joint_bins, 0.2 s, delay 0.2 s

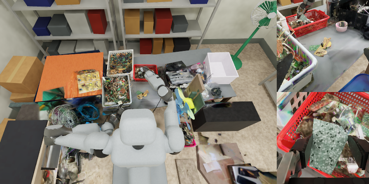R joints 21 87 -102 27 115 -21 -4, 845 -48 123, 64 21 -74, 44 -89 13, 54. L joints 7 -16 79 -136 -53 -12 -37, 392 84 232, 79 -51 -35, -54 -84 0, 99. Camera -154 -2 1408, 51 0 -86, -2 -100 -1

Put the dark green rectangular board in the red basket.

112 131 130 119 127 158 134 35 128 128 128 128 128 128 128 255
